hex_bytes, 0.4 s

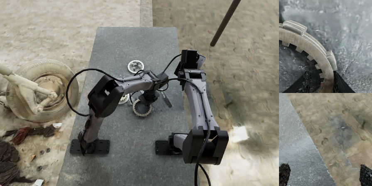R 256 639 456, 39 72 58, 83 0 -56, 84. L 49 827 375, -1 100 -2, 78 2 62, 28. Camera 842, 0 88 47, 100 0 0

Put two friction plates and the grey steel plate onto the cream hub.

8008008008008008001A67DE7D07888178098338D8
